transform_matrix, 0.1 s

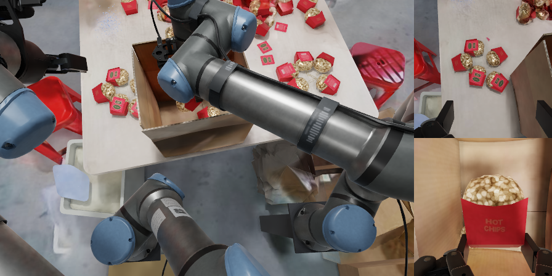R 417 73 234, -18 -2 -98, 97 15 -18, 59. L 372 363 435, 49 0 -87, 2 -100 1, 87. Camera 39 54 879, 33 0 -94, -5 -100 -1
right matrix: -0.150 0.972 -0.181 0.417 0.989 0.148 -0.025 0.073 0.002 -0.182 -0.983 0.234; gripper: 0.059
left matrix: 0.872 0.024 0.488 0.372 0.028 -1.000 -0.001 0.363 0.488 0.014 -0.873 0.435; gripper: 0.087

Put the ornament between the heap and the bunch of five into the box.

right matrix: -0.153 0.973 -0.170 0.375 0.962 0.108 -0.252 0.078 -0.227 -0.202 -0.953 0.117; gripper: 0.043
